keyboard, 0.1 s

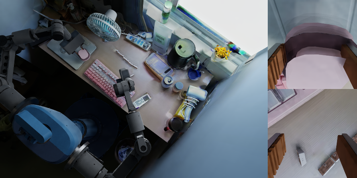R -74 1329 296, -19 92 35, -26 -39 88, 40. L -371 1343 479, 19 96 -19, 70 1 71, 43. Camera 1421, -1 99 16, 100 1 0

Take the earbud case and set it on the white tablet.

R> d10 f3 w4 k2 e11 j4 x1 L> a7 f6 w7 x43
